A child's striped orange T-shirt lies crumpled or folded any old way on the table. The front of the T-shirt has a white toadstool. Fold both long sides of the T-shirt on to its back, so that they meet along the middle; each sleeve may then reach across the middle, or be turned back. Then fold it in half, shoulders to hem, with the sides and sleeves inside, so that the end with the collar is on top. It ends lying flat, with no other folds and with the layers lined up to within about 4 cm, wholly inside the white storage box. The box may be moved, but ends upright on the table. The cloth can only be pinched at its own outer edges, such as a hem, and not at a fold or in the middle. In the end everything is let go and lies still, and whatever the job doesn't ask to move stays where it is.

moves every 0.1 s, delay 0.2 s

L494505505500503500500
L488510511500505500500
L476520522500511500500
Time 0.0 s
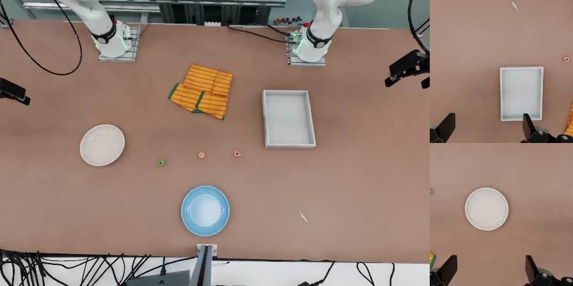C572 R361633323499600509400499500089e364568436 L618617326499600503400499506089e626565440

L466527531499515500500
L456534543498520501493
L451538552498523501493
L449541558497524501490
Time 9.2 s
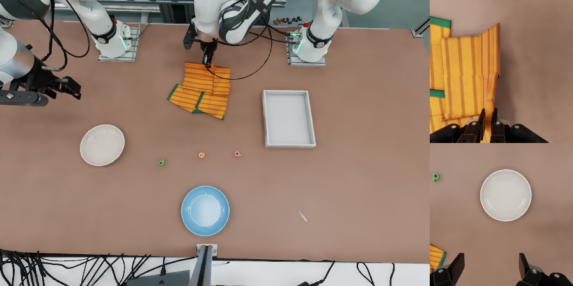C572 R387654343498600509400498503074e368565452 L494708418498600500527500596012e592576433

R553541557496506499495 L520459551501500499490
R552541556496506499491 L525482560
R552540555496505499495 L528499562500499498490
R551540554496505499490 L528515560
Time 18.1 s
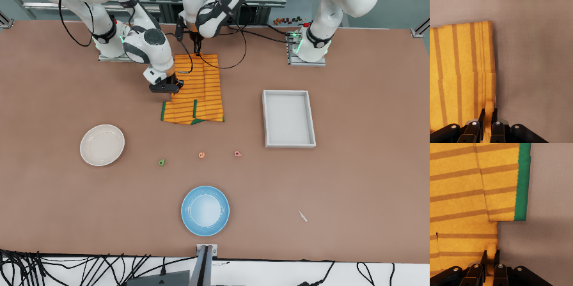C572 R448733394499600501400499502012e385575425 L479730451497600502506498600012e572591433

R498494497 L497508497498498498490
R501494498 L496506499
R503495498 L497504499
R503497499 L498502499
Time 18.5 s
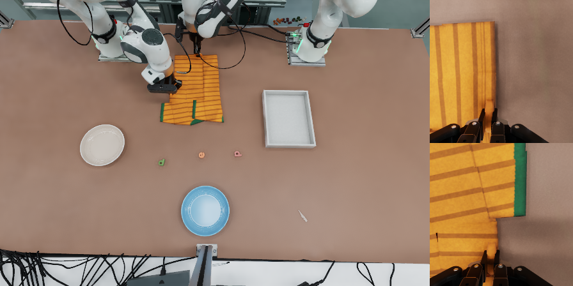C572 R446732394499600501400499503012e384574426 L479732451499600501504500600012e570592434

R502499500
L501499498
L501498498
L501498498
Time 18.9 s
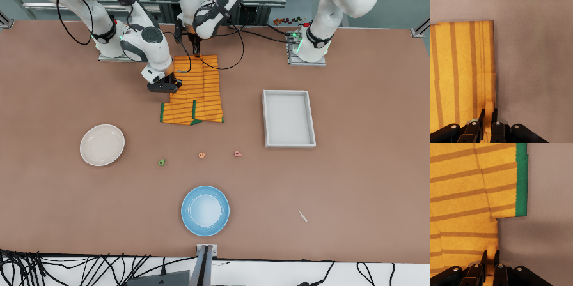C572 R447731394500600500400500503012e383574427 L478733451499600501504500600012e569593434

L501498498
L501498498
L501498499
L501498499
L502498499
R492500500 L502498499
R484499500500499500490 L502498499
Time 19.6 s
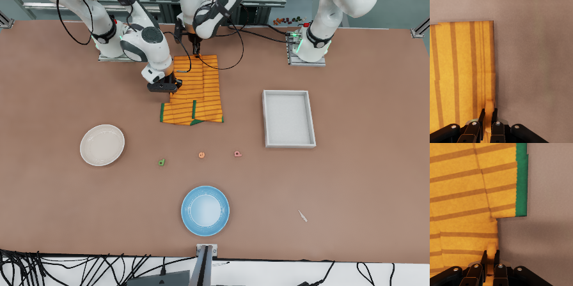C572 R447731394500600500400500503012e383574427 L478733451499600500504500600012e569593434

R485491500 L502498499500500500516
R489482499499498499490 L502498500500500500516
R498473498 L502499500500500500516
R503468498498498500490 L502499501500500500506
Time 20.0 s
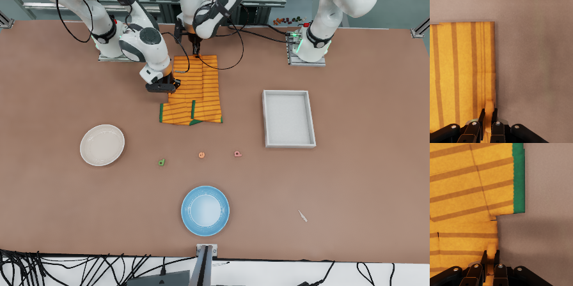C572 R445731394500600502400500503012e383573429 L478732450499600500504500600021e569593434

R505467498498498501490 L504491501
R507467497498498501490 L505483500
R511469496497499501490 L517472495
R514470494 L528464491
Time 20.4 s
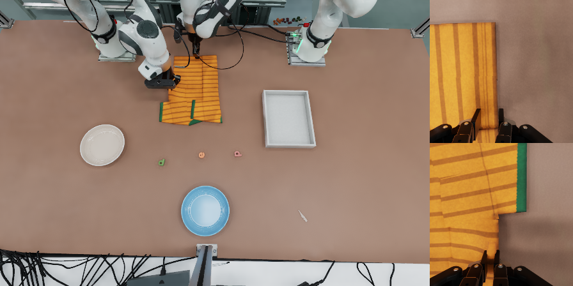C572 R447721395501600502400501501012e381569438 L478730450499600499504501600028e572590434

R518472494498499502490 L550466483501501499500
R522474494 L569470477502503499500
R526478494500499504490 L582475472502504499500
R530481495500500505490 L586477470502504501500
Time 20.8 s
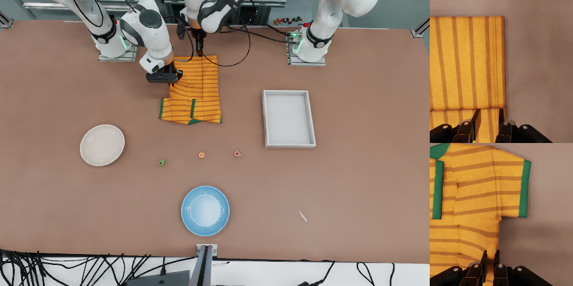C572 R451715395499600500400499500012e382568444 L488722445500600498504502600028e580583435

R531486495500501508490 L586478470502504502500
R531491495500501510490 L585477470501504503500
R530499495501501512490 L583476469500504503500
R529504494501501513490 L580475467498504503500
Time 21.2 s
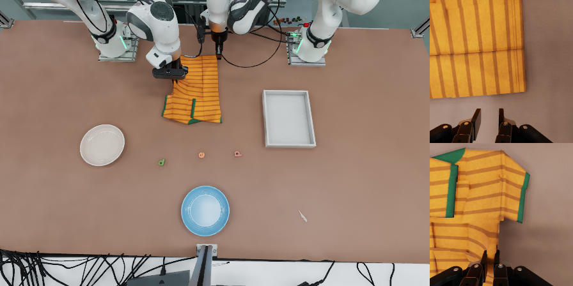C572 R457708396489599499401489499012e383568442 L517717434502600503507497600028e600570444

R527509492502502514490 L577474464497504504500
R526511491502502514490 L573474463496504504500
R526513489501502515490 L562478452497503505500
R526515488500502516490 L552482444498502504500
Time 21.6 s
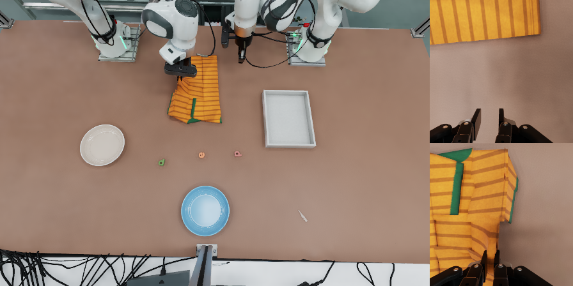C572 R461707397476597499403476499012e387572435 L539712425503600502509498600028e613565457

R526516488500502516490 L539489434500501504500
R526518487499502516490 L529496427501500503500
R526519486499502516490 L524500421502500503506
R525521486498502516490 L521504417502501503506
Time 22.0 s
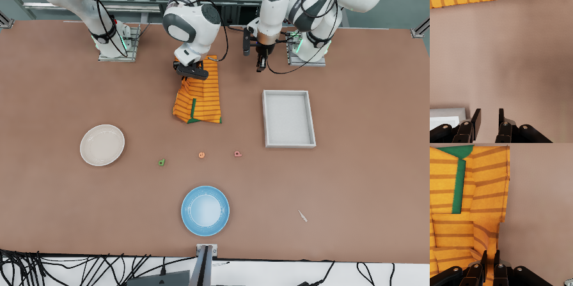C572 R466708397460592501408460498012e396580425 L557709406502600499508501600028e621564465

R524523485498502517490 L517507415502501503508
R523525485497502517490 L515510413502501503500
R523527485497502517490 L514512412502500503500
R522529485497502517490 L514513410502500503500
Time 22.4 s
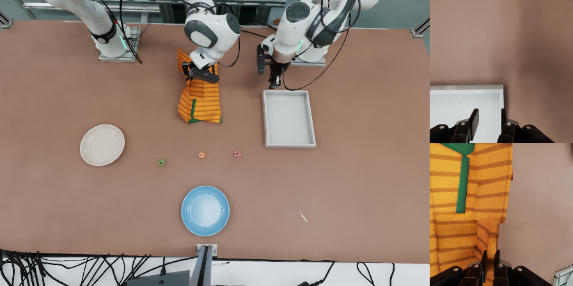C572 R471711398444583501417444497012e409593419 L569708380501600498505502600036e619564453

R520529485497503516490 L516513408502501503500
R519528484496503515490 L517513407502501502500
R514524484496502511490 L519513406502501502507
R510520484495502507490 L521513407502501501507
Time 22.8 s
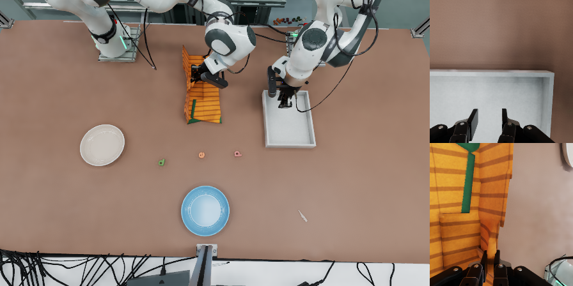C572 R476715398432573502427432496012e420605417 L577710356500600498502502600036e618567437

R506516484495502504490 L520513413502501501508
R502511484495501502490 L518513419
R500509484495501502490 L512512435
R499510485495501502490 L508511448502502501500
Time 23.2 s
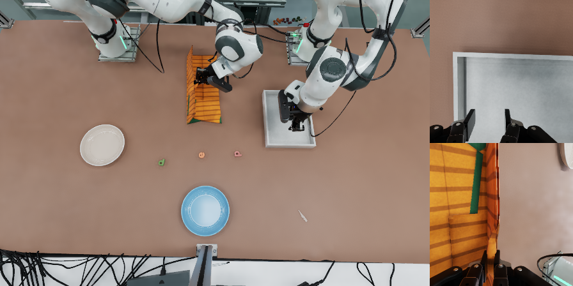C572 R478717397430571503429430497012e425612417 L585711333500600499500501600044e618572422

R499510489496501502490 L502510466
R500510493 L499508478
R501507497 L497506486501503500500
R502503500 L497505490500503500500
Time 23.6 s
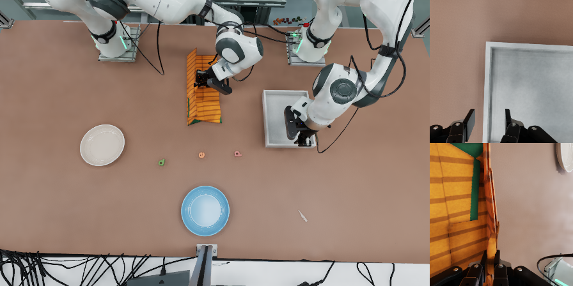C572 R477719394429570501430429500012e425613417 L587713324499600500499500600044e618575416

L497504491500503500500
R500497500 L497504491500503500500
R499497500 L497504492
R498498499 L498505494
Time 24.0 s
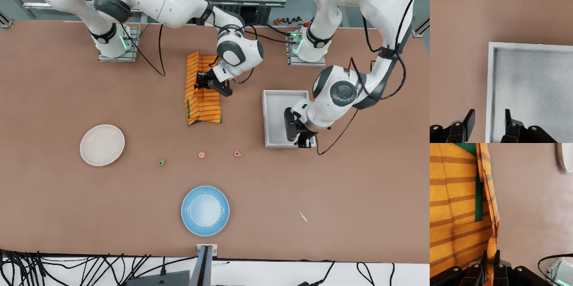C572 R478720394429570500430429501012e426615417 L587713323499600500500500600044e618576414

R498498500 L499504496
R498498500 L499502499
R498498500
R498498500 L500498501
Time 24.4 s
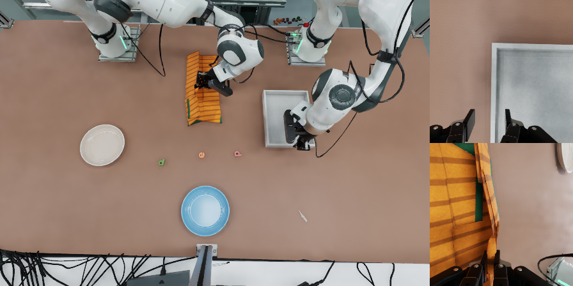C572 R478720394429570500430429501012e426615417 L586714322499600500502500600044e618577413

R498498500 L500498501
R498498500 L501498501
R498498500 L501498502
R498498500 L501498502
R498499500 L501498502
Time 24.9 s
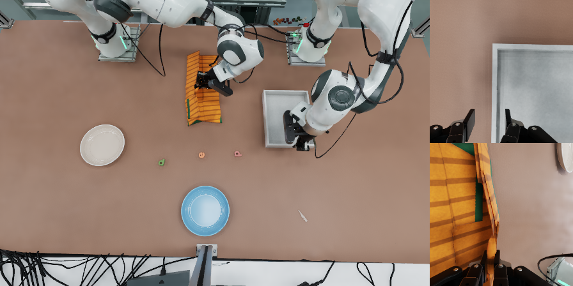C572 R478720394429570500430429501012e426615417 L586714321499600500502500600044e617577412

R498500501 L500498502
R498500501 L500498502
L500498502
L500498502
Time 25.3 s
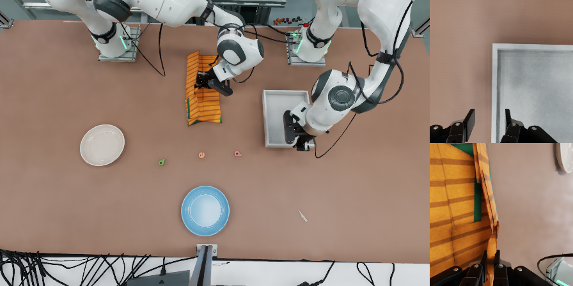C572 R478719394428570500430428501012e426615417 L586714321499600500502500600044e617577412

L500498502
L500499502
hold
R501501501
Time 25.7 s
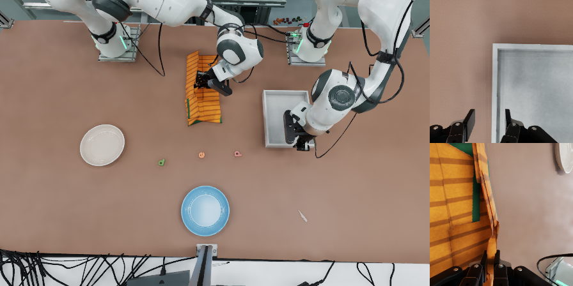C572 R477719394428570500430428501012e426614417 L586714321499600500502500600044e617577412

R501501501
R501501501
R502501501
R502501501
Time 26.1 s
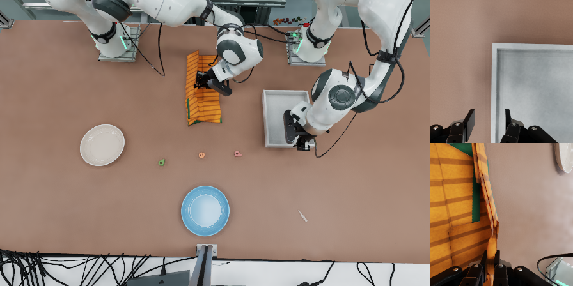C572 R477719394428570500430428501012e426614417 L586714322500600500502500600044e617577413

R502501501
R502501501
L502510499
L505521499500501500500
L507529499
L508536496500502501500
L507530494
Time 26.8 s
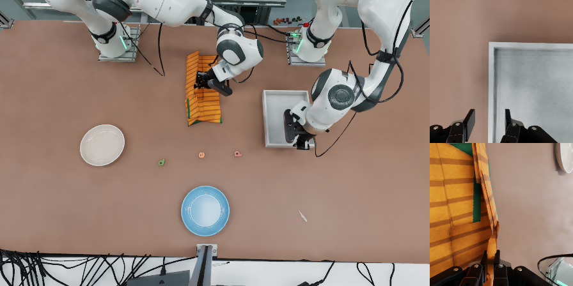C572 R478719394429570500430429501012e426614417 L587717324499600501502499600044e617577412

L505522492
L503514491
L502508491
L502506490
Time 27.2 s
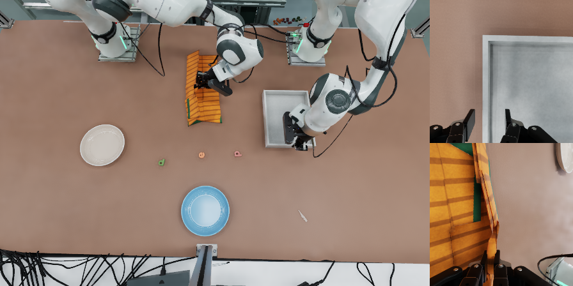C572 R478719394429570500430429500012e426614417 L588722324499600501502499600044e617579409

L502506491
L501505493
L499505495
L498503498
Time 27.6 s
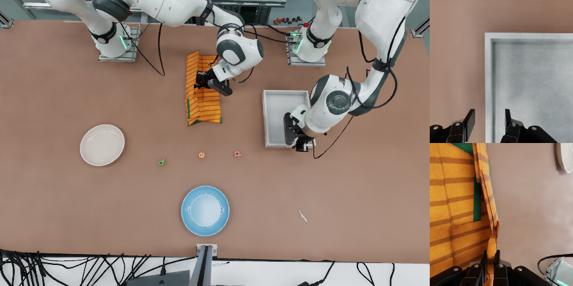C572 R478719394429570500430429500012e426614417 L589723323499600500503500600044e617580408

L498501499
L498499501
L498498501
L499498502
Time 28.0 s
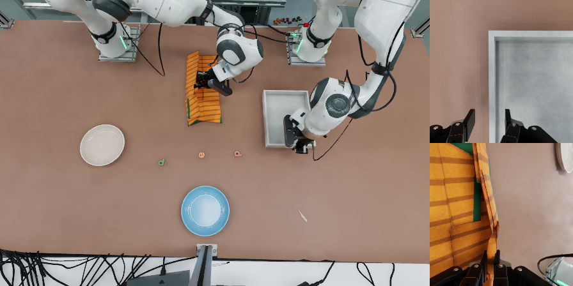C572 R478719394429570500430429500012e426614417 L589724322499600501504500600044e617581407

L500498502
L501498502
L501498502
L501498502
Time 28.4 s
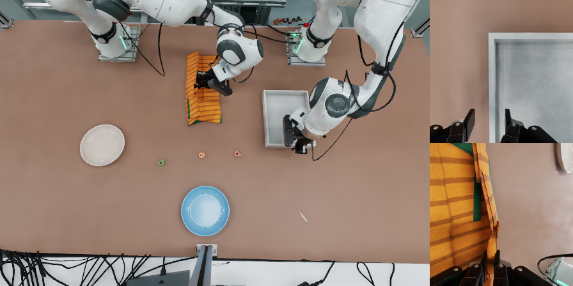C572 R478719394429570500430429500012e426614417 L589724322499600501504500600044e617581407

L500498502
L500498502
R500500500500500500515 L500498502
R500500500500500500515 L501498502
R500500500500500500515 L501498502
R500500500500500500506 L501498502
L501499502
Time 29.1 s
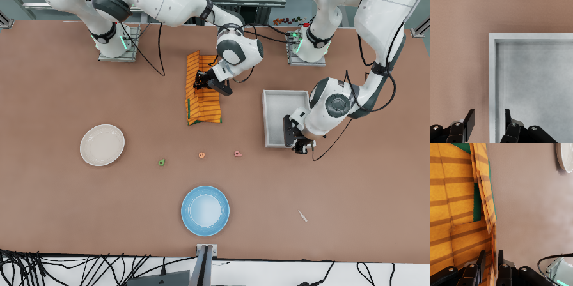C572 R478719394429570500430429500027e426614417 L588724322499600500504500600044e617581407

L501499502
L501500503
L501500502
L501500502
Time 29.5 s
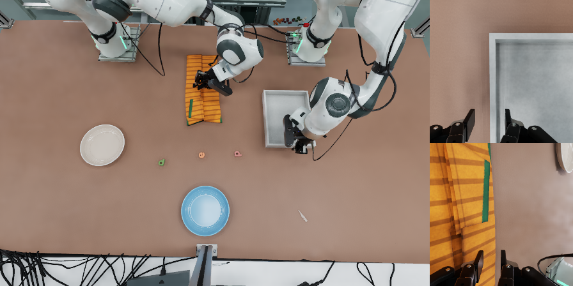C572 R478719394429570500430429500027e426614417 L588724322499600500504500600044e617581407

hold
hold
R503492500 L500506500
R506484500 L500513500
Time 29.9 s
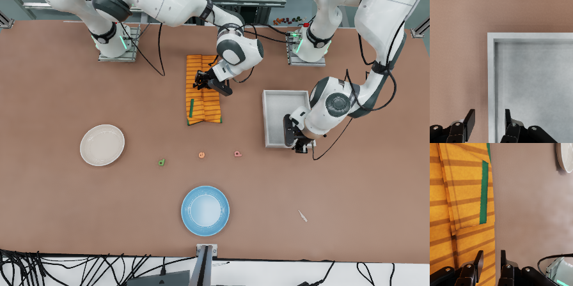C572 R478719394429570500430429500027e426614417 L589724322499600500504500600044e617580407

R509474504502496498500 L500518499
R509466509503492498500 L500522497
R501469522507483495500 L499523495
R492476532509476493500 L498524493
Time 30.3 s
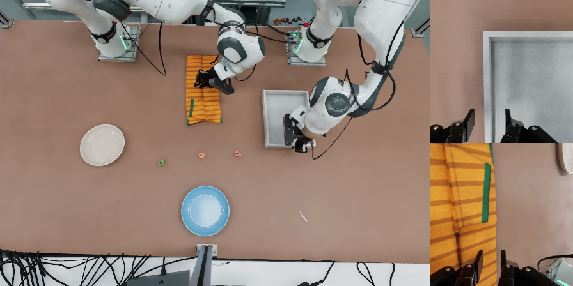C572 R481716394431572500428431497027e425612418 L589725324499600502504498600044e617581407

R482488540511469490500 L498520492
R473496543512465488500 L499515491
R466500542512462487500 L499511490
R462501540511461486500 L499509490
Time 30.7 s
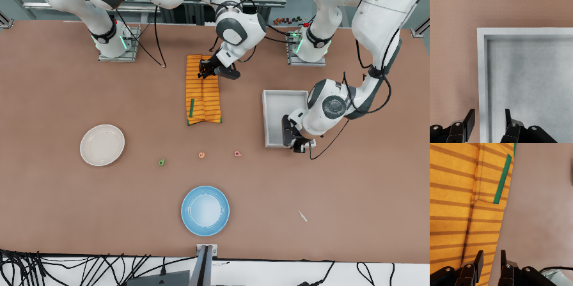C572 R484711407441580494425442469027e419601421 L589729324499600502505498600044e617582405

R462501538510460486500 L499508490
R463501537510460485500 L499508490
R464501537510460485500 L499508491498499500460
R466500537510460485500 L499507493499499499460
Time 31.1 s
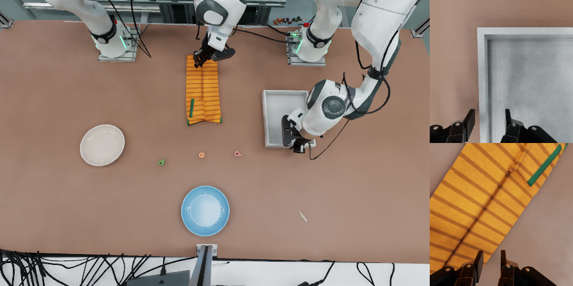C572 R478713425463592488438466429027e404584427 L589730323499600501504499600044e617583404

R467500537510462486500 L499505495499500499460
R469499535509464486500 L498502497500500499474
R472498526506469488500 L498499499500500500489
R476498517503474490500 L498497501500500500491
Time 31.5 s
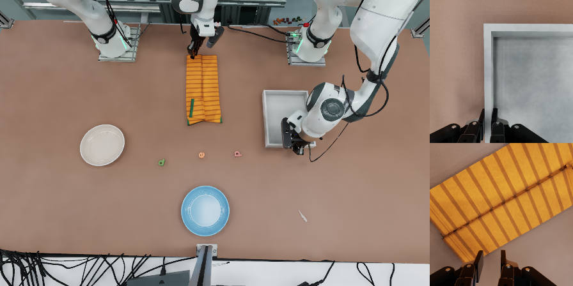C572 R473714441483598495467489406027e392573438 L589732322499600500503500600010e617584403

R480499507499479492500 L498497501500500500491
R486499502497483493500 L498497501500500500491
R490498501497485494500 L498497501
R492497503498486494500 L498497501
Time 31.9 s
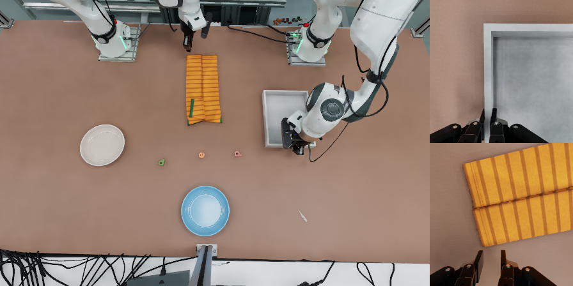C572 R468714448492600500485499401027e386568451 L589732322499600500503500600010e617584403

R495497505499486494500 L498497501
R496496506499487493500 L498498501
R498496502498491495500 L498498501
R499495498497494496500 L499498501
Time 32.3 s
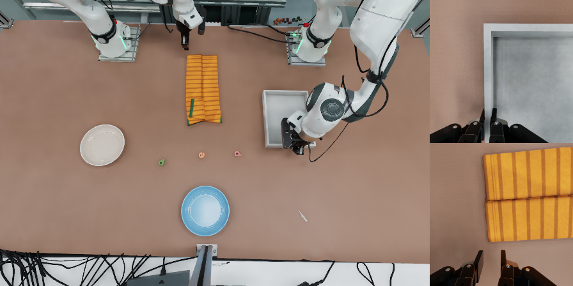C572 R465715451497600503498503400027e384566463 L589732322499600500504500600010e617584403

R501495496496497498500 L499498501
R502495495497498498500 L500498501
R502495495497498498500 L500498501
R502495495497498498500 L500498501
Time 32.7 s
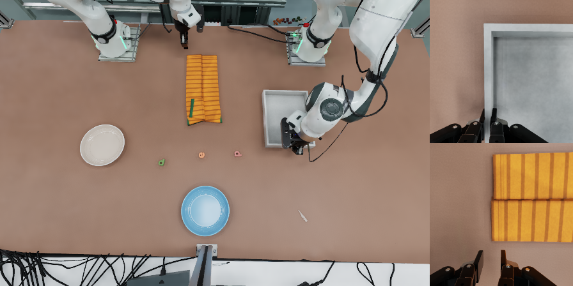C572 R465715452499600502502502400027e383566466 L589732322499600500504500600010e617584403

R501496496497499499500 L500498501
R500497498 L500498501
R499498499 L500498501
L500498501
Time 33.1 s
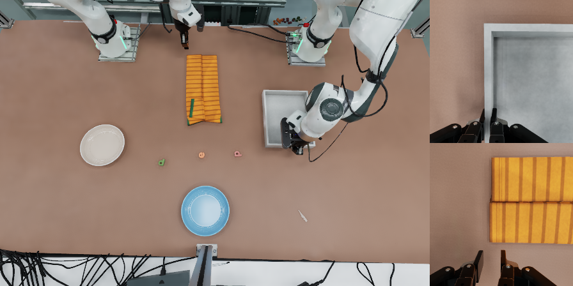C572 R466714451500600500503500400027e382566468 L589732322499600500504500600010e617584403

L500498501
L500498501
L500498501
L500498501
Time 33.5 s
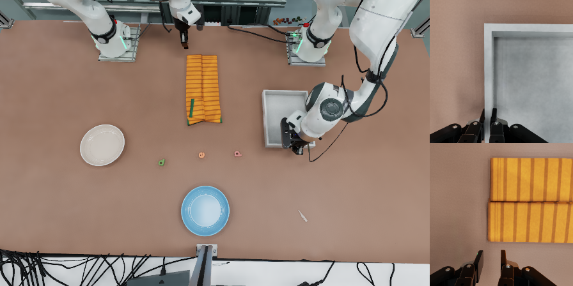C572 R465714451500600499503499400027e382566470 L589732322499600500503500600010e617584403

L501498501
R500501502 L501498501
R500501502
R500501502
R500501502
R500501502
R500501502 L501490501
R500501502 L501480501
R500501502 L492474502
R500501502 L482472503
